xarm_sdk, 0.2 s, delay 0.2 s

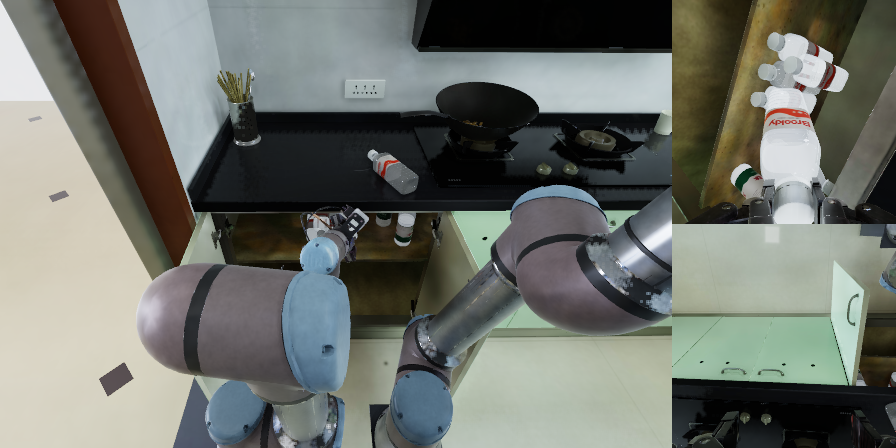R 146 -548 397, 49 -11 -87, 5 99 -10, 88. L 465 -61 -81, 81 -27 -52, 58 33 74, 31. Camera -255 -2 583, 75 -2 -66, -2 -100 1
right.set_servo_cartesian([146.0, -548.0, 397.2, -173.4, 29.4, -179.7])
right.set_gripper_position(849)
left.set_servo_cartesian([464.5, -61.3, -80.9, 124.8, 25.1, 87.8])
left.set_gripper_position(301)

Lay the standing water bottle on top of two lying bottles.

right.set_gripper_position(850)
left.set_servo_cartesian([557.9, -59.5, -170.9, 98.9, 9.7, 68.3])
left.set_gripper_position(0)
